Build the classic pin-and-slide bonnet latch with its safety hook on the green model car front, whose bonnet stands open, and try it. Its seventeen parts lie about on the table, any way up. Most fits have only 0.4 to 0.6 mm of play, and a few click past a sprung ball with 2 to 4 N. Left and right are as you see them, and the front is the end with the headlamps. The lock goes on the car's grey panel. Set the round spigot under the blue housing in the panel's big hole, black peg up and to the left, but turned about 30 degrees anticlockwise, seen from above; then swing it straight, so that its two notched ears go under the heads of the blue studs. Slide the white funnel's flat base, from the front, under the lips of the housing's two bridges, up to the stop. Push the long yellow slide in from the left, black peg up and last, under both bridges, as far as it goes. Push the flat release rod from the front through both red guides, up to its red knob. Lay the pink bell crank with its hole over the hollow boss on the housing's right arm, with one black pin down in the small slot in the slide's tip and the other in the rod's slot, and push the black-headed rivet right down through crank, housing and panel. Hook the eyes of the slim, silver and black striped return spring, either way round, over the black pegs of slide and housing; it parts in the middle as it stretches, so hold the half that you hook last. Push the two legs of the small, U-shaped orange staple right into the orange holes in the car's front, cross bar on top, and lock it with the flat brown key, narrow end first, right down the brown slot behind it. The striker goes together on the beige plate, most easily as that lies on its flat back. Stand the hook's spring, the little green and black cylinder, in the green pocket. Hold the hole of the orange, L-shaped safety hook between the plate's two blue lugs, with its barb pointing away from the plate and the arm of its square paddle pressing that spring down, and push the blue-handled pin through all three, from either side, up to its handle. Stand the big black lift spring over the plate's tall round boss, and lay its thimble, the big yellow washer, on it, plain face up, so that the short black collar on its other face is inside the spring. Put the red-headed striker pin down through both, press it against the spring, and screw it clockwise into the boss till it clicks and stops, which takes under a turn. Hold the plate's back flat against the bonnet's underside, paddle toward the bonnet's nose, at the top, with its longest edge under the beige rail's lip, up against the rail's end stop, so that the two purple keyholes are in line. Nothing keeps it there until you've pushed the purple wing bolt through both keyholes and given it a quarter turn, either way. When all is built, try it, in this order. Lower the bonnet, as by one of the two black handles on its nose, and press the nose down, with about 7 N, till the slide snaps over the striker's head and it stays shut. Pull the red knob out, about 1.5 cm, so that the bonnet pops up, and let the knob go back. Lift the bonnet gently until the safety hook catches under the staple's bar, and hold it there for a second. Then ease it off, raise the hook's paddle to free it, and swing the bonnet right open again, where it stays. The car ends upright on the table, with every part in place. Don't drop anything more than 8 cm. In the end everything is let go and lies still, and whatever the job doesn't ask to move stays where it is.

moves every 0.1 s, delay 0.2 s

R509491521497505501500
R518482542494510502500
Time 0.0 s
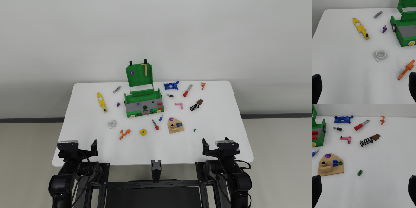C560 R570684310495553585600502505100 L418683309494557582600503505100

R516478562495511501500
R510477572497509499500
R497485574499504497500
R487491574499501497500
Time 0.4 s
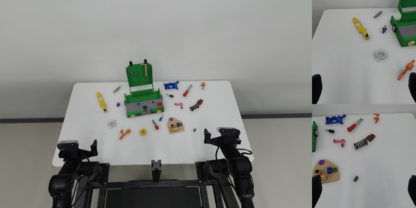C560 R573680323500560580600505497100 L418683309494557582600503505100

R475498572500498498500
R469502570500496498500
R463507566499493499500
R460511564498492499500
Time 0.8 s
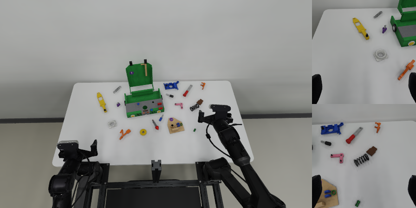C560 R569679347502563578600502495100 L418683309494557582600503505100

R458516562497492499500
R458520561497493500500
R460524560497494500500
R462526560497494500500
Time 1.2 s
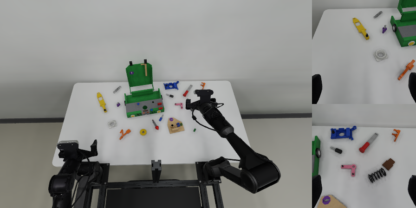C560 R555685368497567574600501504100 L418683309494557582600503505100

R467530561497495500500
R470532561497496499500
R475537561496497499500
R478540560496497499500
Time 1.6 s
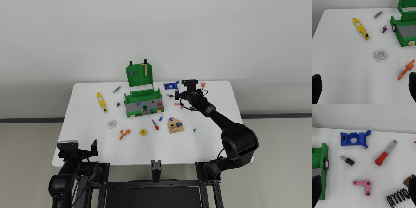C560 R543695387493571570600501509100 L418683309494557582600503505100

R482545556497498500500
R487549554497499500500
R491554550497499500500
R492557546
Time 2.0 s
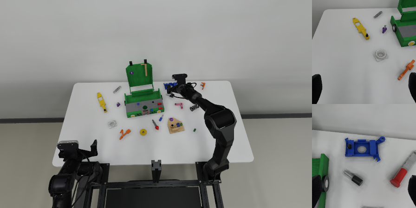C560 R535710406491575566599501512100 L418683309494557582600503505100

R495552537498499500500
R498545529
R501526518
R502510511
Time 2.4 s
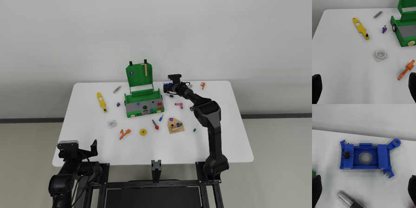C560 R531729420491577563599501513100 L418683309494557582600503505100

R503501506
R503497505
R503498505
R503499504
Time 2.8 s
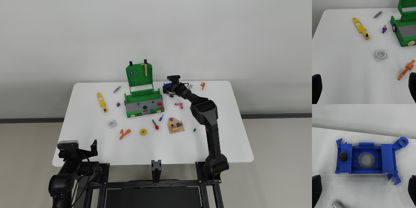C560 R531734422491578562599501513100 L418683309494557582600503505100

R503499503
R502501501
hold
hold
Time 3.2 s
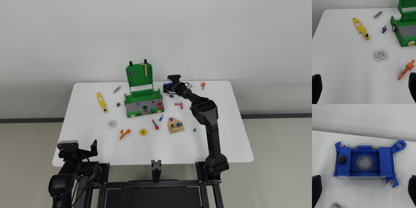C560 R532734423491577563599501513100 L418683309494557582600503505100

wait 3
R499505506
R498510511
R498514514
R499514512
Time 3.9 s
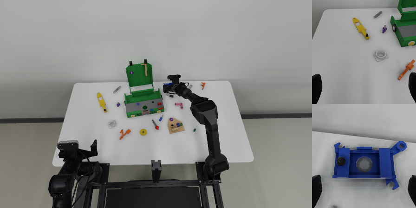C560 R531735424491577564599501513100 L418683309494557582600503505100

R500512509500502500500
R501510507
R501509505
R501507505
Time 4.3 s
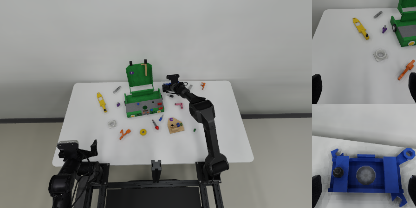C560 R530739428490576564599501514100 L418683309494557582600503505100

R501506504
R501506505
R502507504
R502506502
